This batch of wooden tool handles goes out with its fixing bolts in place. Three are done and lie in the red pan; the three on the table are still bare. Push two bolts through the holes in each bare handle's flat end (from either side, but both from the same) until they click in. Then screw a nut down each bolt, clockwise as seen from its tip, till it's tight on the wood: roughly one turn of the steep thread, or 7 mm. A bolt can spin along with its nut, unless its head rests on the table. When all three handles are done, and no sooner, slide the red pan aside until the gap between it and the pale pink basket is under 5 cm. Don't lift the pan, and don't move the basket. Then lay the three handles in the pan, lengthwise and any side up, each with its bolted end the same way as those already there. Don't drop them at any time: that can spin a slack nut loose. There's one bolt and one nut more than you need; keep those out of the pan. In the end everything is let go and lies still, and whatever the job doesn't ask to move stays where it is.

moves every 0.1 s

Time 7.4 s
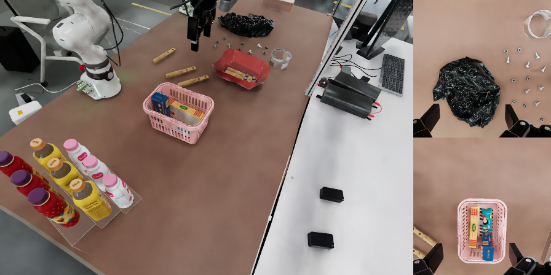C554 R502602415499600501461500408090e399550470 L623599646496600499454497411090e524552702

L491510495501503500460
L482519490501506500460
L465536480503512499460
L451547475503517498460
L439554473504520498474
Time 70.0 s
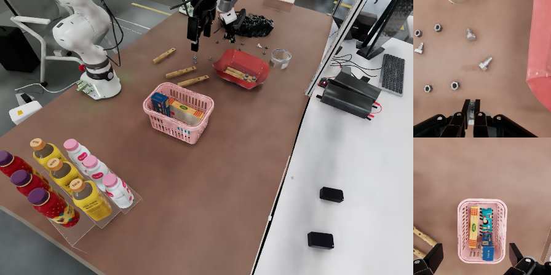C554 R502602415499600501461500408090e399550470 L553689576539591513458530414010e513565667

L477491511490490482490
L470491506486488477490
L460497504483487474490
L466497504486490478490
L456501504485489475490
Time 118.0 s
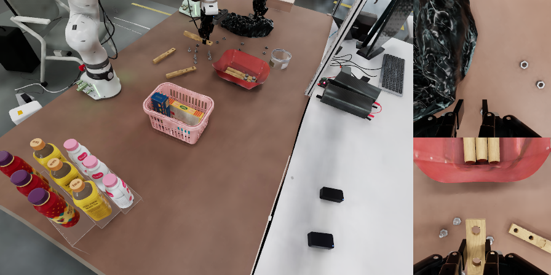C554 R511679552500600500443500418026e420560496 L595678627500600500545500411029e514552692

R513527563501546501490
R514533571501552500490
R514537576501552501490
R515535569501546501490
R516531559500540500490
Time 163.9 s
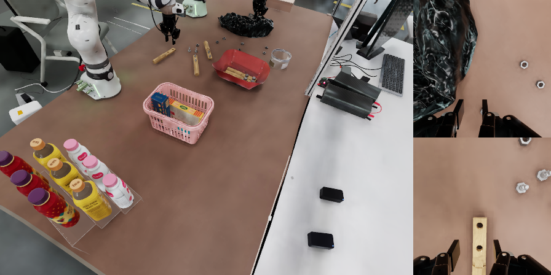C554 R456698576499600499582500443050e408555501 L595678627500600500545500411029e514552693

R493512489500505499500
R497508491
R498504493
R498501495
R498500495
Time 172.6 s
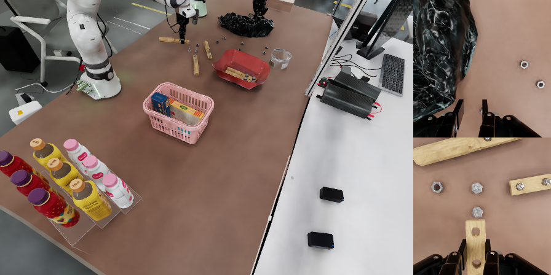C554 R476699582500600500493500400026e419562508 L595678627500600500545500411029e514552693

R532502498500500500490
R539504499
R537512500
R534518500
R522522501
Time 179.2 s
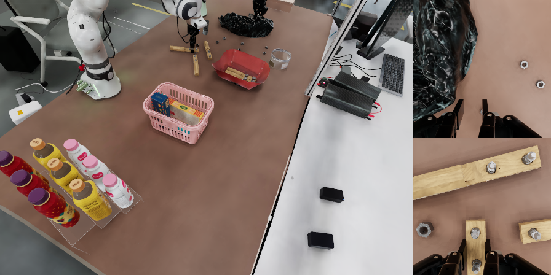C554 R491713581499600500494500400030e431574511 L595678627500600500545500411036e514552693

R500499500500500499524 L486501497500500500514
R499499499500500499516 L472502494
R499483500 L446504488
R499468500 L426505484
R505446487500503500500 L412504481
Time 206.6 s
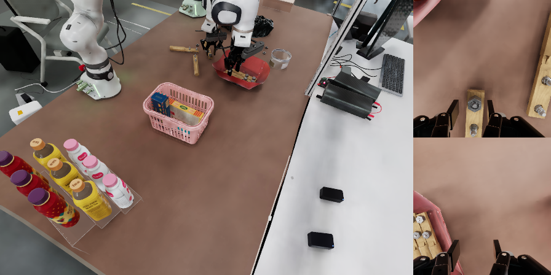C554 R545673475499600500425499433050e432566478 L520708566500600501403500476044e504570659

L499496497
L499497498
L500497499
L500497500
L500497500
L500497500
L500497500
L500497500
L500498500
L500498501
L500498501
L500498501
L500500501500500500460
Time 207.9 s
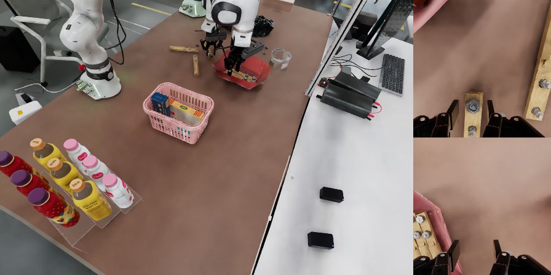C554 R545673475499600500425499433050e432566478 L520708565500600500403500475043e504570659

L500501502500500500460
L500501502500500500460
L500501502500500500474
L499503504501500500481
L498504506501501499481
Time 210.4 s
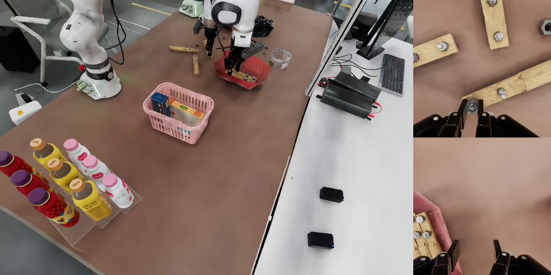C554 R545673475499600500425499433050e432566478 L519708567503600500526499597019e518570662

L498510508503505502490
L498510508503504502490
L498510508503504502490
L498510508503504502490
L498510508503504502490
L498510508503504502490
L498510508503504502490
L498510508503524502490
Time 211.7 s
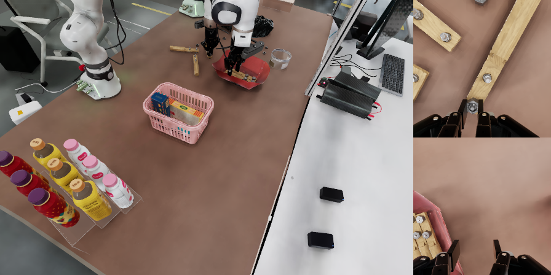C554 R545673475499600500425499433050e432566478 L519708567502600500586498551019e524572663

L499510508504556501490
L499510507503546501490e530514503
L499510507503539501490e532517503
L499510506503536502490
L500510505503524503490
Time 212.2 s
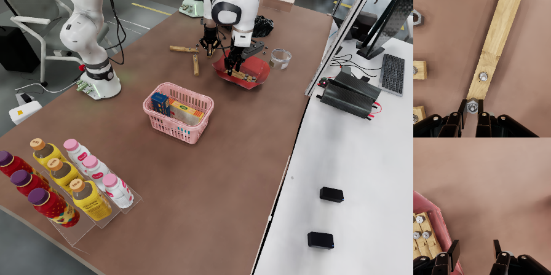C554 R545673475499600500425499433050e432566478 L519708568504600500600496495019e533574666

L500510503503513503490
L500510501502506503490
L499510502502503501490
L499510502502502500490
L499510502
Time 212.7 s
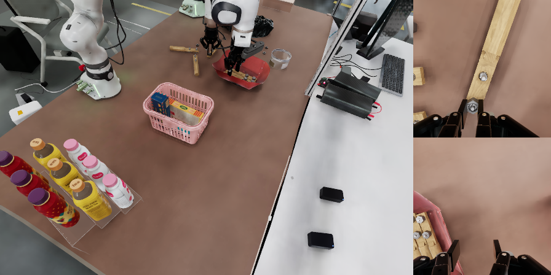C554 R545673475499600500425499433050e432566478 L519708569502600500599498489019e539577667

L499510502
L499510502
L499510502
L499510502
L499510502
L499510502
L499510502
L500504502501499501525
L500498502500498502525
L500498502500498502525e512505505
L499498502500498502516e512505505
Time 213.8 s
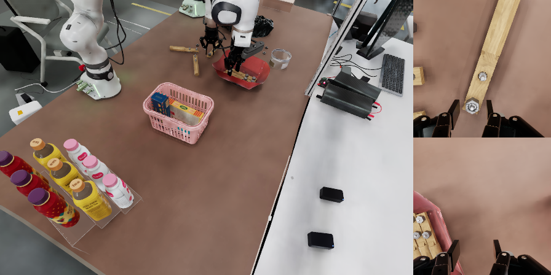C554 R545673475499600500425499433050e432566478 L519708569501600500599499489042e539577668

L499484502
L499470501
L495461507500481500500
L492457514501464499500e492474524
L489468525502445498500e481468523
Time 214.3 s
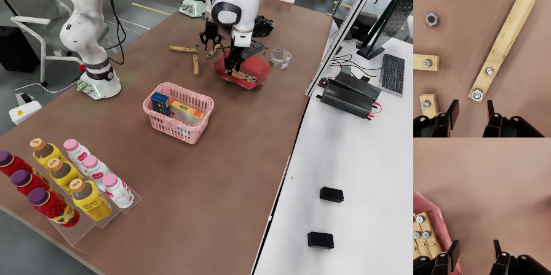C554 R545673475499600500425499433050e432566478 L518699568498600499600502509044e541575672

L485480534503433498500
L483492540503426498500
L484497540502423498500
L486498538501421497500
L489497536501421495500
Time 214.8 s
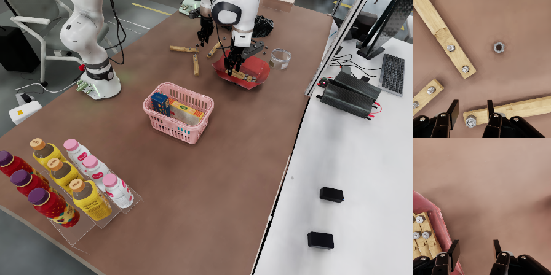C554 R545673475499600500425499433050e432566478 L509698579495600502552501586044e534567676

L491496534501420495500
L491494533500420494500
L491493531500420494500
L491493531499421494500
L492493529499424495500
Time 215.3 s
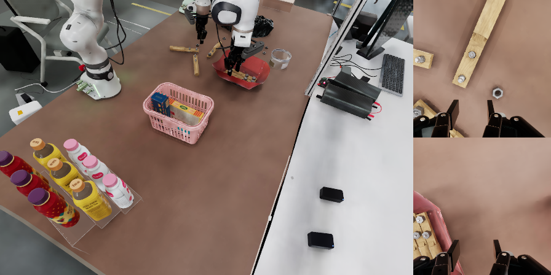C554 R545673475499600500425499433050e432566478 L502700590496600503455496589044e521559679

L493493527499428495500
L496494524498436495500
L497494520498443495500
L498496516497454496500
L499497513497463497500
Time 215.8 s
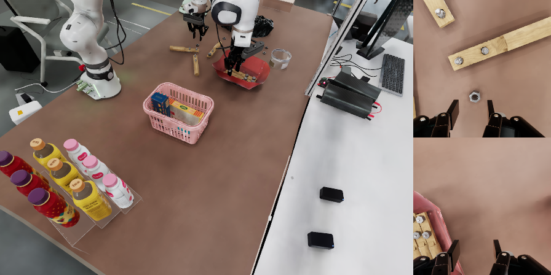C554 R545673475499600500425499433050e432566478 L498702598498600503407497537044e512555682

L502497508497475497500
L504498504497485498500
L505496500497491498500
L505494499497494498500
L504493498497495498500
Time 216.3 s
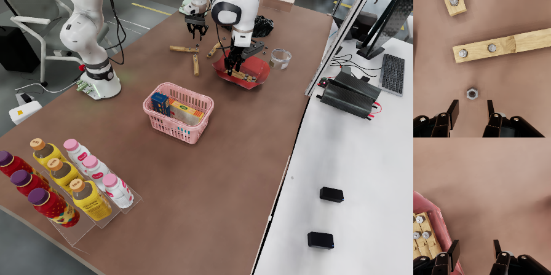C554 R545673475499600500425499433050e432566478 L498703600498600503403497524044e511555682

L503493498497496498500
L503493498497496498500
L503493498497496498500
L503493498497496498500
L503493498497496498500
L503493499497496498500
L503493500498497498500
L502493501499498498500
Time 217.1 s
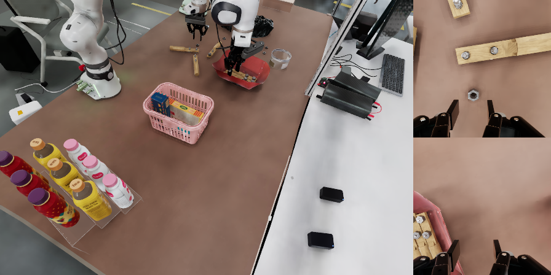C554 R545673475499600500425499433050e432566478 L498703599499600501402498522044e511555682

L502494501
L502495502
L502496502
L502497502
L502496502
L502496502
L502496502
L502496502
L502496502
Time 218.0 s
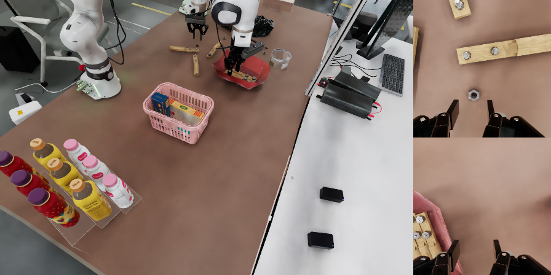C554 R545673475499600500425499433050e432566478 L498702599499600501402499521044e510554683

L502497502
L501497502
hold
hold
hold
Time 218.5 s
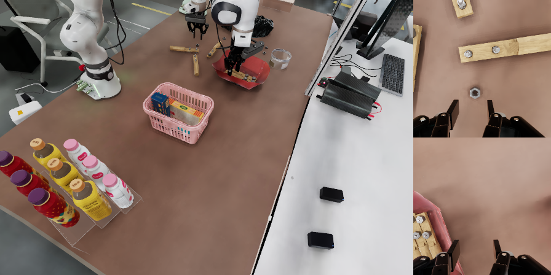C554 R545673475499600500425499433050e432566478 L499701600500600500402500520044e509554684

hold
hold
L500509500
L500518500
L500527499
L498534498
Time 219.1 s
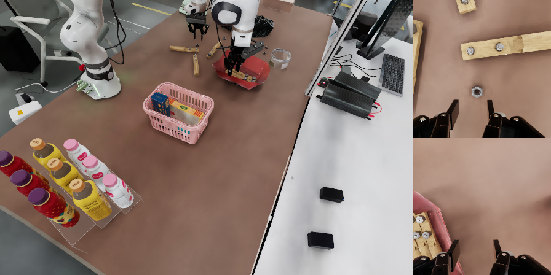C554 R545673475499600500425499433050e432566478 L500703601502600500402502519044e509554683

L496536496
L494535496500502503500
L495527495500502503500
L496519493
L497512492
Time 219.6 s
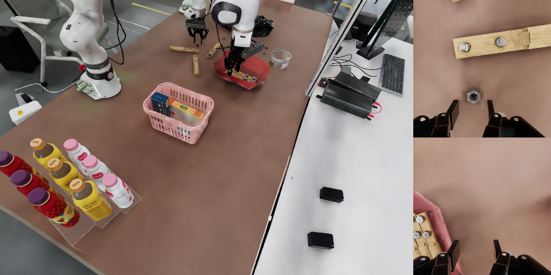C554 R545673475499600500425499433050e432566478 L499711602501600500402500520044e512557678

L497509491
L497508491
L497508491
L498508491
L498508491
L498508492
L498508493
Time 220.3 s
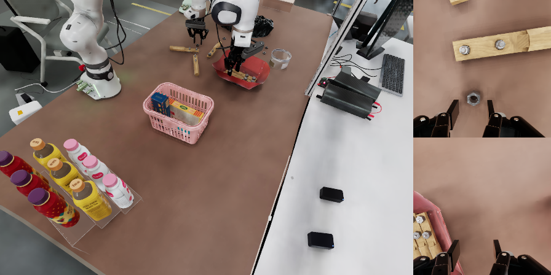C554 R545673475499600500425499433050e432566478 L499711601501600500402501520044e513558677

L498508494
L498507495
L499506497
L499503498
hold
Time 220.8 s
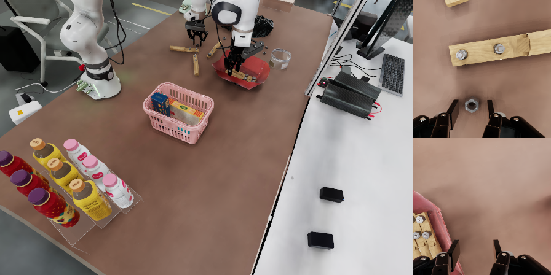C554 R545673475499600500425499433050e432566478 L499713600499600500402499521044e515560675

hold
L501498500
hold
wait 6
L501499501500500499460
L501499501500500499460
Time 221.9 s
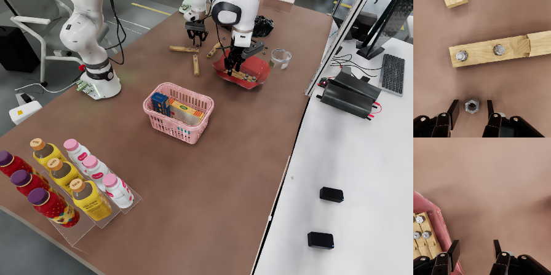C554 R545673475499600500425499433050e432566478 L499713600500600500402500521034e515560675

L501499501500500500460
L501499501500500500475
L501499501500500500481
L500499501500500500481
L500499501500500500481
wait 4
L500485501
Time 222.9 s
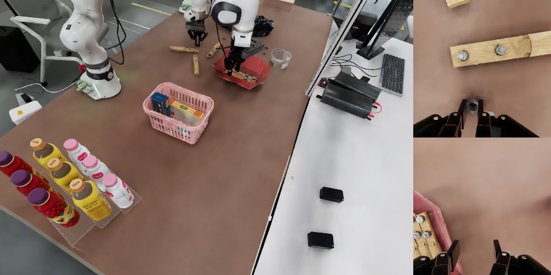C554 R545673475499600500425499433050e432566478 L499713600500600500402500521019e514559675

L500471501500499500490
L505461497500479500490
L512455496501461499490
L518461495502444498490
L518468494503435498490
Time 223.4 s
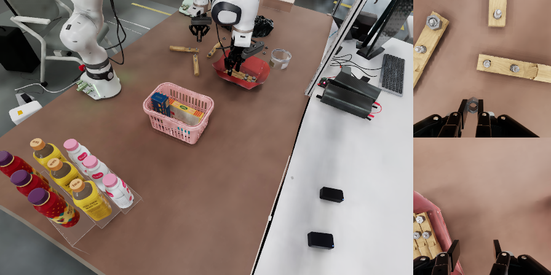C554 R545673475499600500425499433050e432566478 L502702596499600498402499480019e511555681

L517478492503431500490
L516485489502429501490
L515490488502429502490
L514492487502428502490
L512492487502428502490
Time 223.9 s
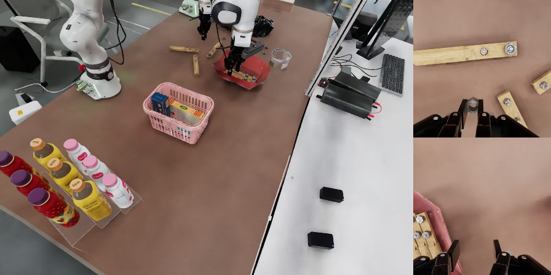C554 R545673475499600500425499433050e432566478 L510697592501600497457498410019e508554683

L511492486502428502490
L511493485502429503490
L511494485502429503490
L511495485502428504490
L511497485502428504490
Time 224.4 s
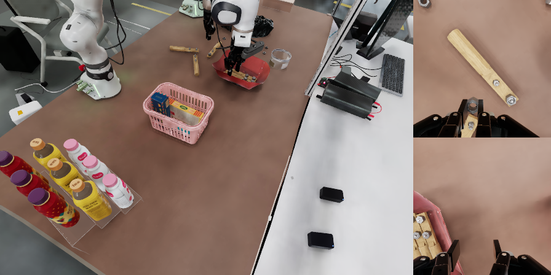C554 R545673475499600500425499433050e432566478 L517693587503600497548496413019e508554682

L510498484502429504490
L510499483502430504490
L506501485503443504490
L503503488503456504490
L501504490503465504490
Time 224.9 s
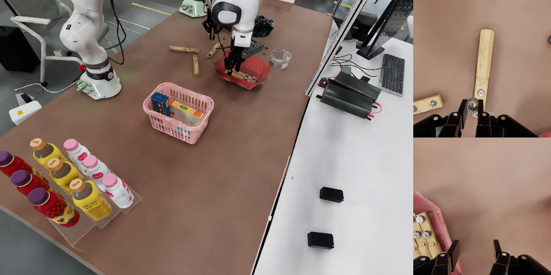C554 R545673475499600500425499433050e432566478 L522690582503600498596497471019e507555680

L500505491503469504490
L499505493503475503490
L497504493503479502490e464506482
L495504493502482502490
L496504492502484501490
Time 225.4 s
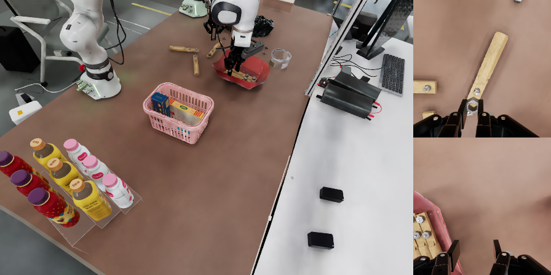C554 R545673475499600500425499433050e432566478 L523690581501600498600499499019e499556677

L498505493502485501490
L502505494503485501490
L503508493503484500490
L502510492503484500490
L501511491502488499490
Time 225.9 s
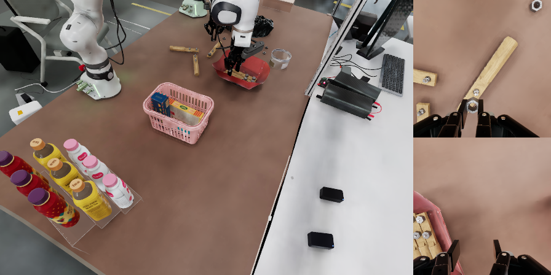C554 R545673475499600500425499433050e432566478 L524692581499600499599501517019e489558674

L500510491502493499490
L500507492502496499490e475514485
L500503493e480511489
L500501494
L498500494
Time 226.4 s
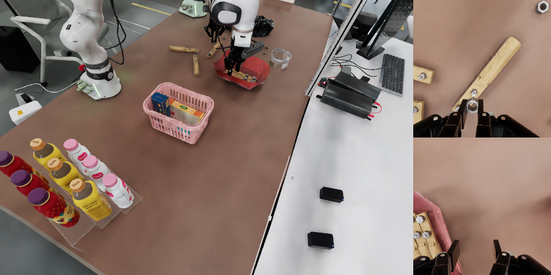C554 R545673475499600500425499433050e432566478 L524694580500600500597500522019e484561671

L498499494
L498499495
L498499495
L498499495
L497500495
L497500495
L498500495
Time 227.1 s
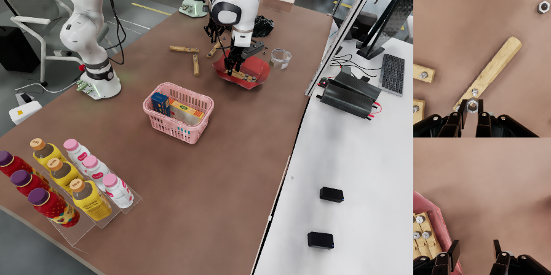C554 R545673475499600500425499433050e432566478 L524694580500600500597500523019e483561671

L499500496
L499500497
L500500497
L500501498
hold
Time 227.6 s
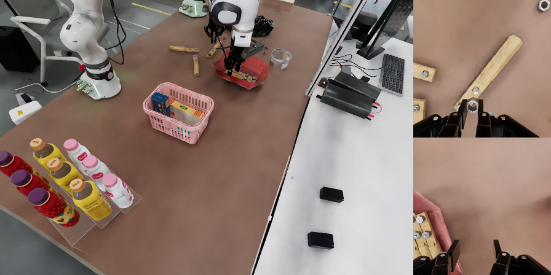C554 R545673475499600500425499433050e432566478 L524694579500600501597500522019e482562670

hold
hold
hold
hold
hold
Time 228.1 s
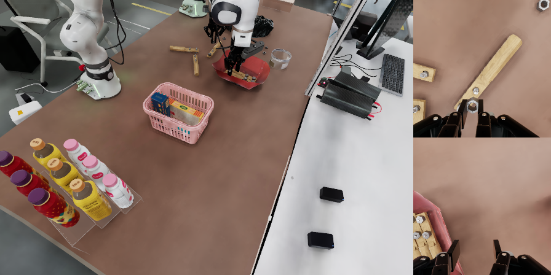C554 R545673475499600500425499433050e432566478 L524694579500600501598500522019e482562670

hold
L500511500
L501522500
L501528500
L502531499e483520481
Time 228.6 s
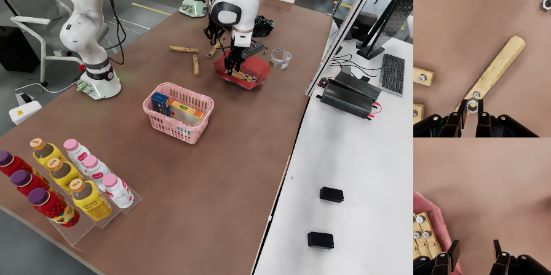C554 R545673475499600500425499433050e432566478 L523698580499600502598501521019e480564668

L503523497e486516485
L505514496
L505506496498500497490
L504500496
L502499499
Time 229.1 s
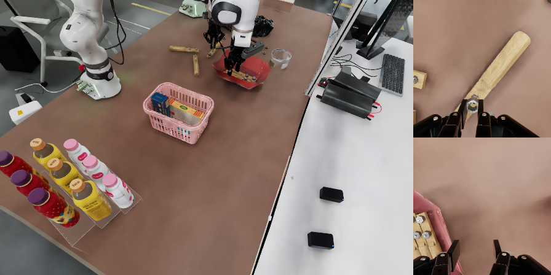C554 R545673475499600500425499433050e432566478 L524703579500600501598500521019e477568664

L502499500
hold
hold
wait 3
L500500503
L499500503
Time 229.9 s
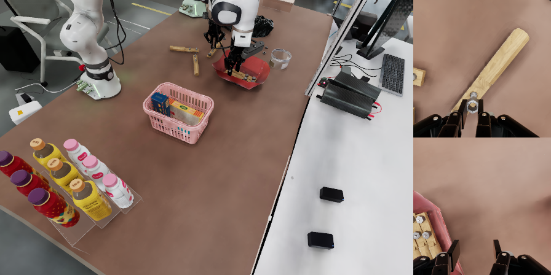C554 R545673475499600500425499433050e432566478 L524703578501600500598499521019e476568664

L499500504
L498500504
L498500504
L498500504
L498500504
L498500504e496501501
L498500504e496501501
L498500503
L499500502
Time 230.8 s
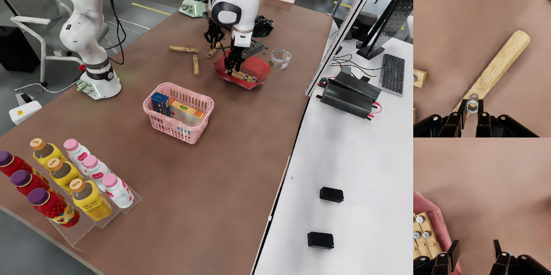C554 R545673475499600500425499433050e432566478 L524703579500600500598500522019e476568664

hold
hold
hold
hold
hold
hold
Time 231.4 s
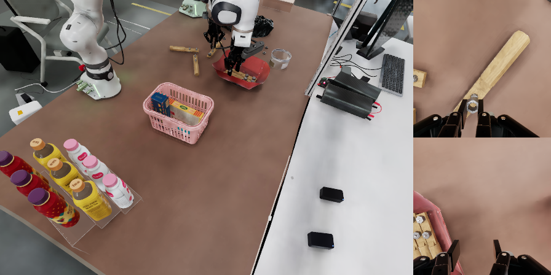C554 R545673475499600500425499433050e432566478 L524703579500600500598500521019e475568664

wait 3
L500503500
L500504500
L500506500
L500507499e489510494
L500508499e487512493
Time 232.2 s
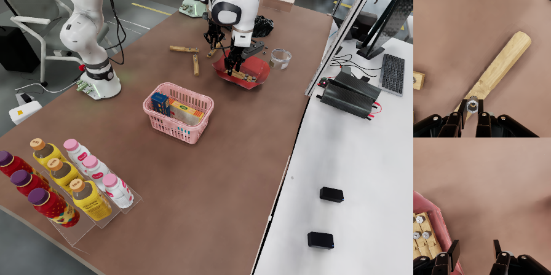C554 R545673475499600500425499433050e432566478 L524704579500600499598500522019e474569663

L500508499
L500508499
L500508498
L499507500e489511494
L498507502502500500490e487511495
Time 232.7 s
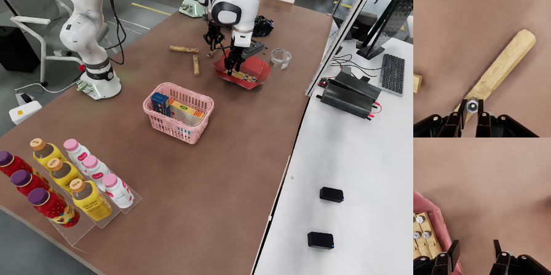C554 R545673475499600500425499433050e432566478 L524707580500600499598500522019e471572662

L498507505
L497509507504500499490
L497509507504523499490
L497509507504545500490e507500497
L497510507504562500490
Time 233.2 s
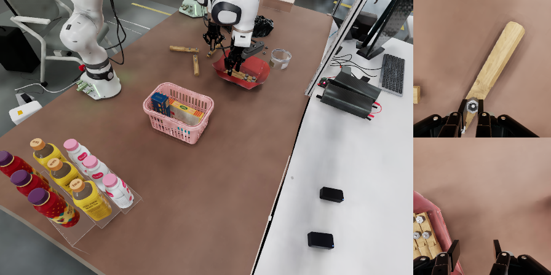C554 R545673475499600500425499433050e432566478 L523707580501600499600499495019e469573662

L498510507504569500490
L498510507504572501490
L498510507503573502490
L498510507503574502490
L498510507503574502490
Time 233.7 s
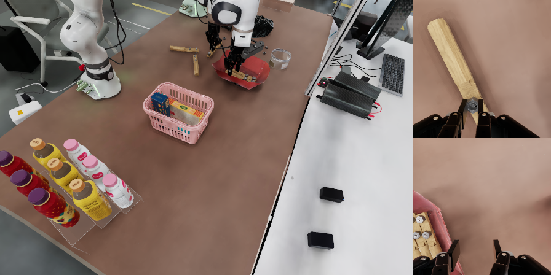C554 R545673475499600500425499433050e432566478 L523707580501600501554500416019e476570662

L498509507502574501490
L498509507502574501490e535489502
L498509507502574501490e535490502
L498509507501574501490
L497509507501574501490
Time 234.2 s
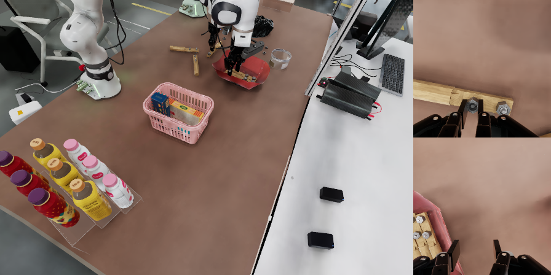C554 R545673475499600500425499433050e432566478 L523707580501600502462502408019e485567663

L497509508501575501490
L496509508501575501490
L496509508501575501490
L496509508501574501490
L496509508500574501490
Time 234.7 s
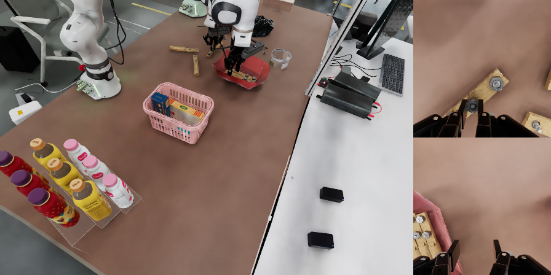C554 R545673475499600500425499433050e432566478 L524707580500600502402500480019e493565664

L496509508500575501490
L495509508500575501490
L495509508500575500490e527496505
L495509508501575500490e528497506
L495508508501574501490
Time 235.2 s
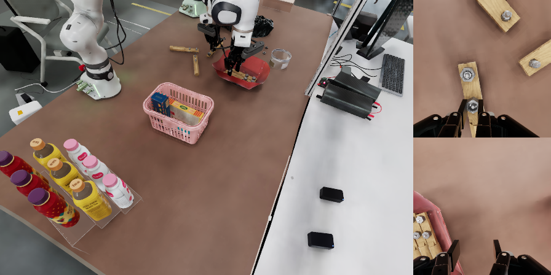C554 R545673475499600500425499433050e432566478 L524708580501600502429499570019e500564665

L495508508501574502490
L495508509501575502490
L495508509501575501490
L495508509500575501490
L495508509500574501490
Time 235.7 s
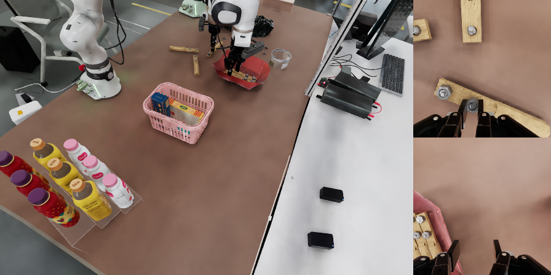C554 R545673475499600500425499433050e432566478 L524708579500600502518498598019e507564666

L495508509500575501490
L495508509501575501490
L496507509501574501490
L496507508501574501490e533503507
L496507507501552501490e529504506
